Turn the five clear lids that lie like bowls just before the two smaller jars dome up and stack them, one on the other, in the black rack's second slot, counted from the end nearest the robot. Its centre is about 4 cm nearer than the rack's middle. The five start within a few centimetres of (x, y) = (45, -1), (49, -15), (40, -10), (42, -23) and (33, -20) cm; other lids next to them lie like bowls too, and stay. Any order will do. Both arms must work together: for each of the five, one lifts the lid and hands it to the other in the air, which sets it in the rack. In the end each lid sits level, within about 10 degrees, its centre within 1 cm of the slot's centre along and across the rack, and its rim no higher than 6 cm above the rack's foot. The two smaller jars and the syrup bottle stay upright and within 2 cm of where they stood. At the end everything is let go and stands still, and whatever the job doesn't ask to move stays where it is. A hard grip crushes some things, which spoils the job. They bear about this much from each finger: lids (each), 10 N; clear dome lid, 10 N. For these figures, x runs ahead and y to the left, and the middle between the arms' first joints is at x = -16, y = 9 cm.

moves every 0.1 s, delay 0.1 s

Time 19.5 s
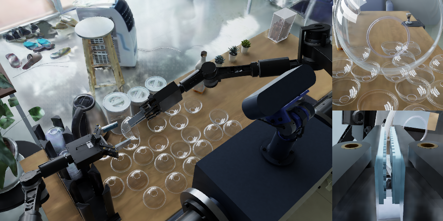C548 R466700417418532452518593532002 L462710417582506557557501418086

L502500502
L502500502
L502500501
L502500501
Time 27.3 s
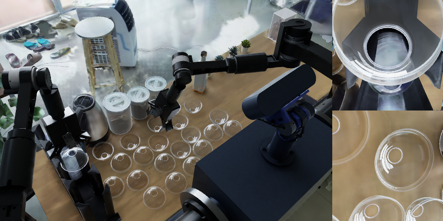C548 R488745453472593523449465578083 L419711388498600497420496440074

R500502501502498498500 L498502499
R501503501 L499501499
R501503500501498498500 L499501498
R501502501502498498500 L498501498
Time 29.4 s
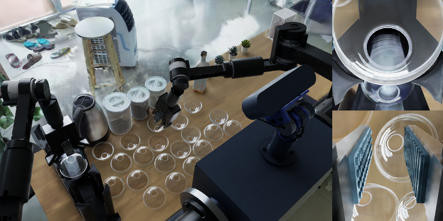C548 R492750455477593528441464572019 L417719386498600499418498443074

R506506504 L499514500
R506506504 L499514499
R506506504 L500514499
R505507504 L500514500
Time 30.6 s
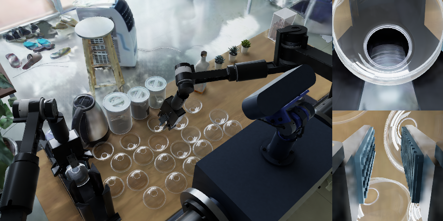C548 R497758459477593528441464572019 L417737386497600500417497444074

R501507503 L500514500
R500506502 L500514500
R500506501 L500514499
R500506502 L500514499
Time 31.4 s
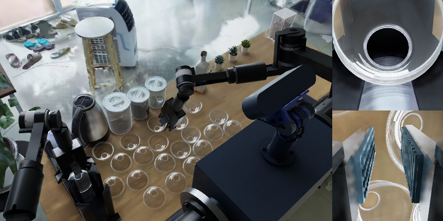C548 R497763461477593528441464572019 L416748386497600500417497444074

R499504501 L500514500
R499504501 L500514500
R500504501 L500514500
R500503501 L501513500
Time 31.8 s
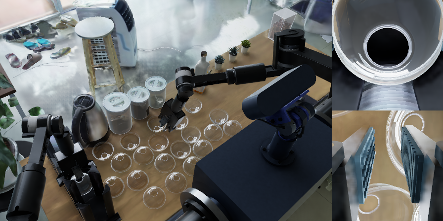C548 R497765462477593528441464572019 L416754386497600500417497444074

R499503501 L501512499
R499503501 L500512499
R500503501 L500510500
R500503501 L500509500
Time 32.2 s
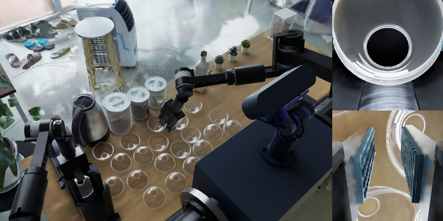C548 R497766462477593528441464572019 L416759386497600500417497444074

R499502501 L500508500
R499502500 L500508500
R499502500 L500507500
R500502500 L500506500
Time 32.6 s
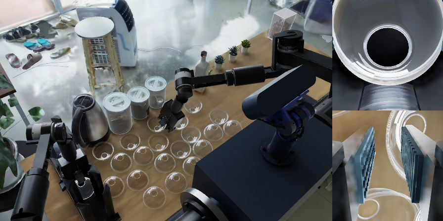C548 R496767463477593528441464572019 L416762386497600500417497444074

R500502501 L500505500
L500505500
R500502500 L500505500
R500502500 L500504500
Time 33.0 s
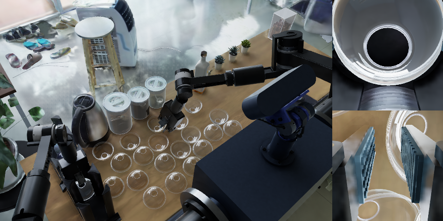C548 R496767463477593528441464572019 L416764386497600500417497444074

R499501500 L500504500
R499501501 L500504500
R500502501 L500503500
L501503500
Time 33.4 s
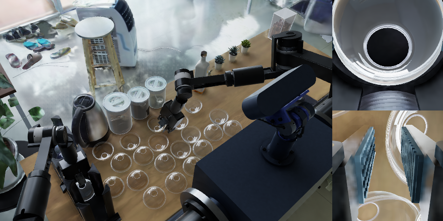C548 R496768463477593528441464572019 L416766386497600500417497444074

R500502500 L500503500
L500502500
R499501500 L500502500
R499502500 L500503500
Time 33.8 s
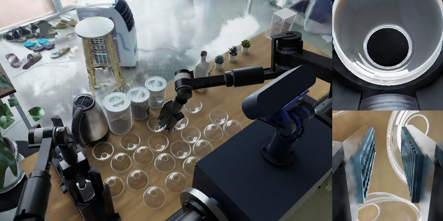C548 R496769463477593528441464572019 L416767386497600500417497444074

R500502500 L500503500
R500502501 L500502500
L500502500
R500501501 L500502500
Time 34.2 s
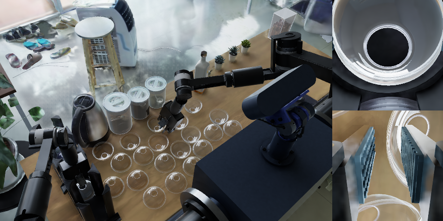C548 R496769463477593528441464572019 L416768386497600500417497444074

R499501500 L500503500
R499502500 L500503500
L500502500
hold
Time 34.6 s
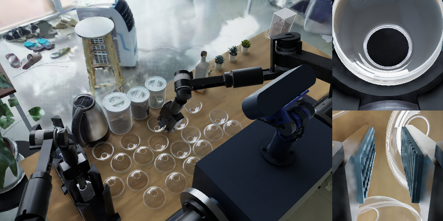C548 R496770463477593528441464572019 L416769386497600500417497444074

hold
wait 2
R500500500500500500487 L500500501500500500510
R500500500500499500487 L500500500500500500510
R500500500500500500493 L501500500500500500509
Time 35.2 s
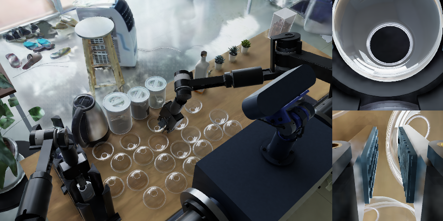C548 R495770464477593528441463572003 L416769386497600500417497444080

hold
hold
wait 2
R500494500 L500494500
R500488500 L500488500
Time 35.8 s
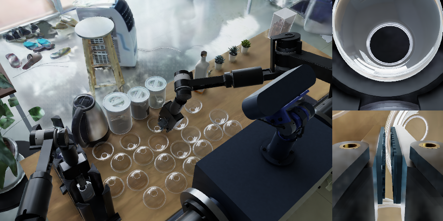C548 R496770463477593528441464572003 L416768386497600500417497444082

R500487499 L500487500
R500486499 L500487500
R499486499 L500486500
R499486499499501501500 L501486500
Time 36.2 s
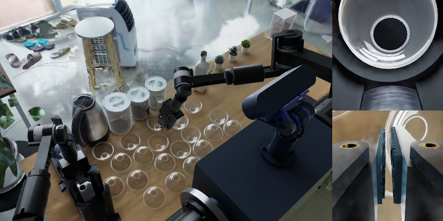C548 R495764463477593528441464572003 L416763386497600500417497444082

R499486498 L500486500
R500486498498502502500 L500486501
R499488498498502502500 L500488501
R499488498498502502500 L500488500
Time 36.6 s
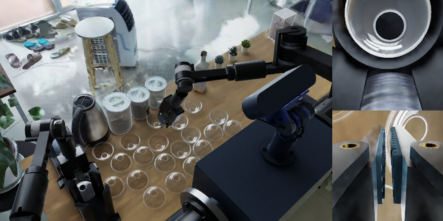C548 R495758462475593526443464574003 L416757386497600500417497444082

R499487497497503503500 L500487500
R499487497496504504500 L500486500
R498486496496505505500 L501486500
R498487496496505505500 L501487500
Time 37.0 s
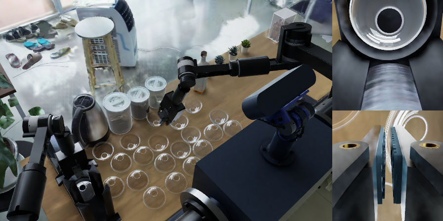C548 R494752459471593522451465580003 L417751386497600500417497444082

R498488496495505505500 L500488500
R499493498497503503500 L500493500
R500498500 L500498500
hold
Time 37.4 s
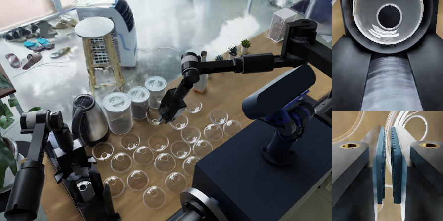C548 R494750458468593520454467583003 L417748387497600500417497444082

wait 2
R499495498497503503500 L500494500
R498490495494505506500 L500488500
R498489496494506506500 L500486501
R498489496493506505500 L500486501
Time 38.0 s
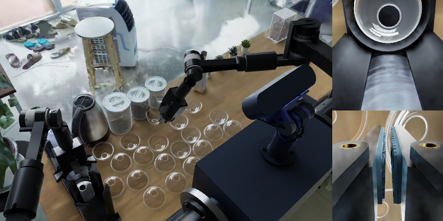C548 R493747457463592516462469587003 L417745386497600500417497444082

R498489495493506505500 L501486501
R498490495493506506500 L500486500
R498490494493506506500 L500486500
R498490494492506505500 L500486501
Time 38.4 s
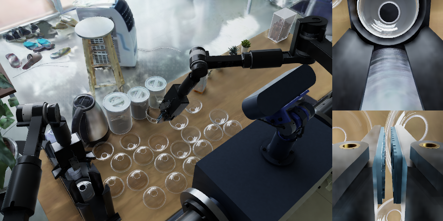C548 R492742454456589509474477594003 L417738387497600500417497444082

R498490494492506505500 L500486501
R497490494493506505500 L501486500
R497490493492506505500 L501486500
R497491493492506505500 L500486500
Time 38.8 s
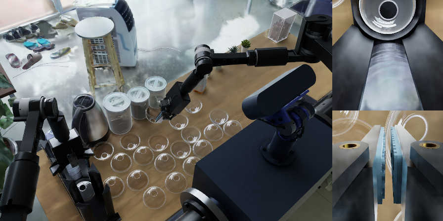C548 R490738451451587504483486597003 L417733386497600500417497444082

R497491494492505504500 L500486501
R497491493492505504500 L501486501
R497491493492506504500 L501486501
R497491492491505504500 L502486502
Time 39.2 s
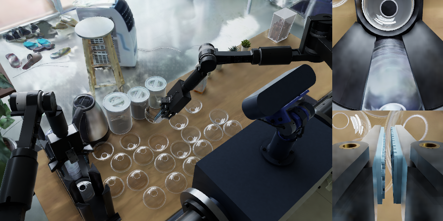C548 R489734448445584498491497600003 L417727387497600500417497444082

R497491492491505504500 L502486502
R497491493491506504500 L502486502
R496491492491505504500 L503487502
R496492492491505504500 L504487503500499499500
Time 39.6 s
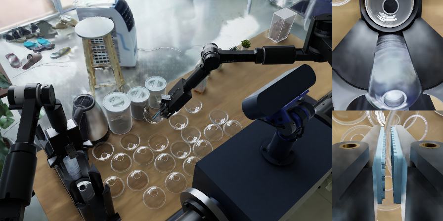C548 R487730445440579492499509600003 L418721387497600500417497444082

R496492492491505504500 L503487503
R497492492491505503500 L505487504501498498500
R496492492490505503500 L506488505502497497500
R496492492491504503500 L505488505502497497500
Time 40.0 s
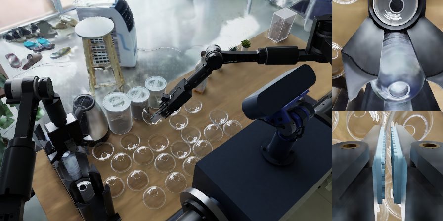C548 R485726442435574486505523597003 L421716389500600501419501441082

R496493492491504503500 L507489505502496497500
R496492491490504503500 L508490506503494496500
R496492492490504502500 L508491507503494495500
R495492492490504502500 L509492507504493493500
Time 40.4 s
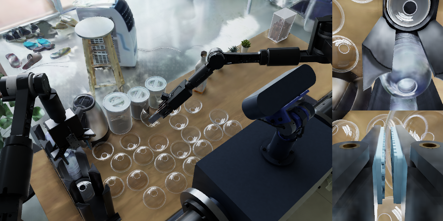C548 R483723438431569479509537592003 L424712391506600505424507436082

R495492491490504502500 L510493508504492492500
R496493492490504502500 L509494508504491492500
R496493492490504502500 L510495509504491492500
R495493492489504502500 L510496509504490491500
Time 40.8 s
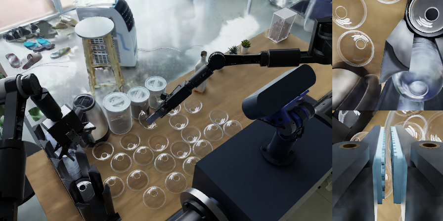C548 R481719435427563474513551585003 L428709395516598512435520427082

R496494493491503502500 L509497507503492492500
R496494493491503501500 L509498507503492492500
R495493492490503501500 L511499509503491490500
R495494493491502501500 L509499507503492492500
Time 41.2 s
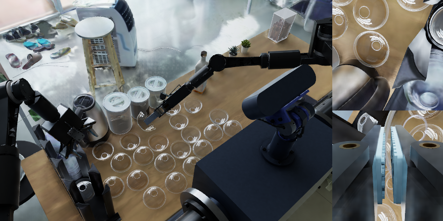C548 R479716431424557469516563576003 L433708398527594519448532421082

R496494493491502501500 L509499507503492492500
R495492492490503502500 L511499508503491490500
R496494493491502501500 L509500507502493491500
R496494493491502501500 L509500507501493491500
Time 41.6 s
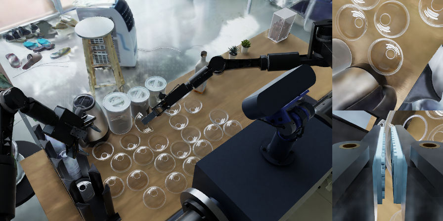C548 R477713429422551464517573567003 L437708401536589527462540417082

R494493492490502501500 L511500509501491489500
R495494493491502500500 L509501507501493490500
R495493493491502500500 L509501507501493490500
R494492493490502501500 L511501508501492489500
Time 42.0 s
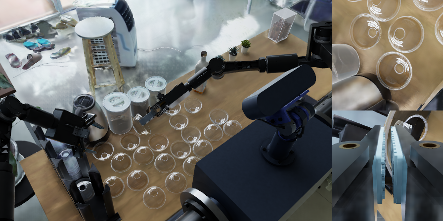C548 R475710426420545460518581555003 L441708404546583532479546414082

R495494493492501501500 L509501506501493491500
R496495494494501500500 L509501506501494491500
R496495494494501500500 L510501507501493489500
R495494494494500500500 L512502507500492488500
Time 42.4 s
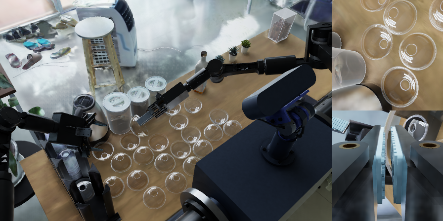C548 R473707423419540456518587545003 L446708408555573540498549413082

R495494494494500500500 L512502508499492487500
R497495495496500500500 L509501506500495490500
R497496496497500500500 L509501505500495489500
R496496496497500500500 L510501506499493487500
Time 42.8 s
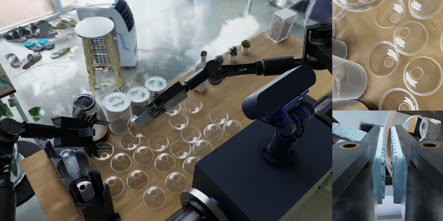C548 R471705422419537454518590541003 L450708410563565544511548413082

R497497496 L507501504499495491500
R498497497498500500500 L506501503499496490500
R498496496498501500500 L507501504499494487500
R498497497 L505502503499495491500
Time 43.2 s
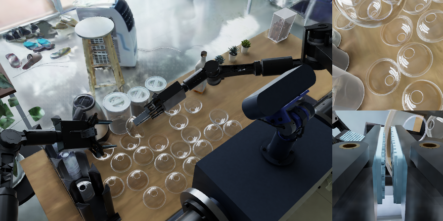C548 R470704421419536454519591537003 L453709412569553548528542414082

R498498498499500501500 L505501503499496490500
R498497498 L506500503499495487500
R498498497498500500500 L504501502499496490500
R498498498 L504500502498497489500
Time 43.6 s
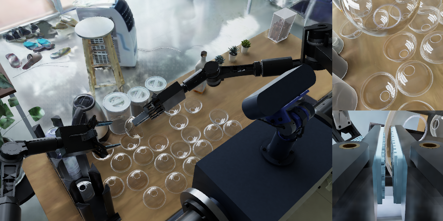C548 R469703419419534453518592536003 L455709412573544551538537415082

R498498498 L505500503498496486500
R498498498 L505501502498497489500
R499498498 L504501501498497488500
R499498498499500500500 L504500502498497486500
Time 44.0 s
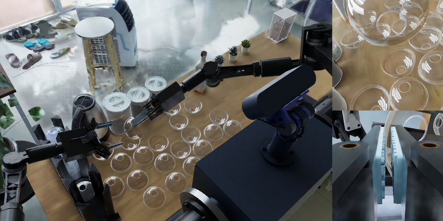C548 R469703418419534453518592535003 L456709414577532555548526416082

R499498499 L503501501498498489500
R498499499 L503500502498498489500
R498499499 L504500502498498488500
R499498498 L504501501498499489500
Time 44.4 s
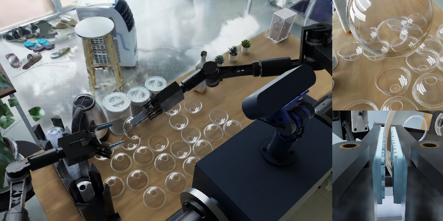C548 R468702418419534452518592534003 L457709414580520556554515417082

R499498498499500500500 L503501501499499493500
L502500501499499496500
R499499499 L502500501499500497500
R499499499 L502500501499500496500
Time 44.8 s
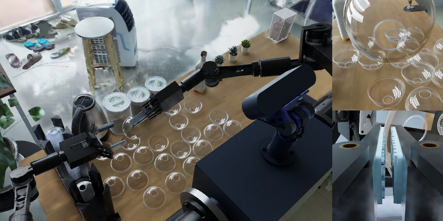C548 R468701417419533452518593533003 L458709415581514557556508418082

R499498498 L503501501499500496500
R499498498499500500500 L503501501500500497500
R499499499 L502500501500500497500
R499499499 L502500501499499497500
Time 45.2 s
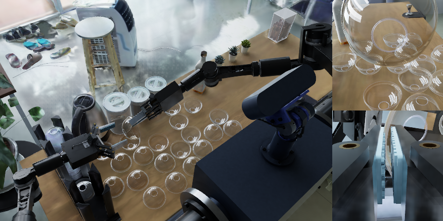C548 R467701417419533452518593533003 L459709415582511557557505418082

R499498499 L503500501499499497500
R499498498 L503500501500500496500
R498499499499500500500 L502501501500500496500
L502500501
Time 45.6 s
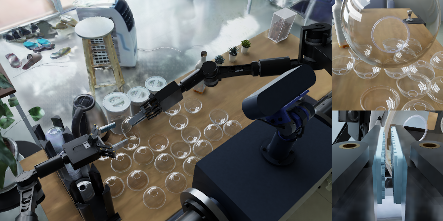C548 R467700417418532452518593532003 L460710416582507557557501418082

hold
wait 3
L502501501
L503501502
L502501502
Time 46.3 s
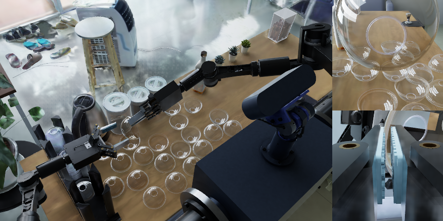C548 R467700417418532452518593532003 L461710416582506557557501418082

L502501502
L503500502
L503500502
L502500502
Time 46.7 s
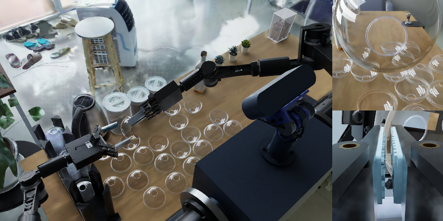C548 R466700417418532452518593532003 L462710417582506557557501418082

L502500501
L502501501
L502501501
L502500502
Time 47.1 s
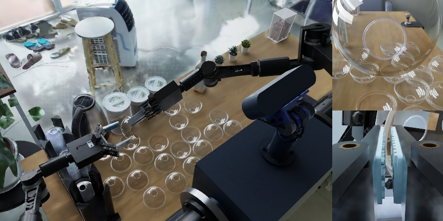C548 R466700417418532452518593532003 L463710417582506557557501418082

L502500502
L502500501
L502500501
L502500502
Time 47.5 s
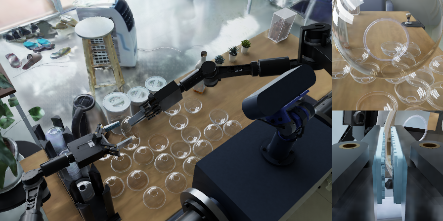C548 R466700417418532452518593532003 L463710418582506557557501418082

L502500502
L502500501
L502501501
hold
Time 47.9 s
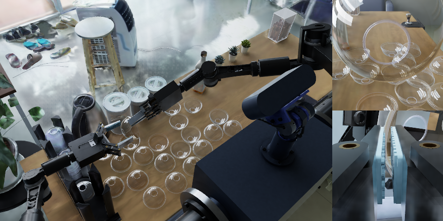C548 R466700417418532452518593532003 L464710418582506557557501418082

hold
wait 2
L500500500500500500492
L500500500500500500492
L500500500500500500493
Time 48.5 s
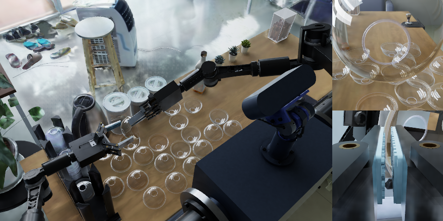C548 R466700417418532452518593532004 L464710418582506557557501418075

hold
hold
hold
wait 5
R501500500500500500540
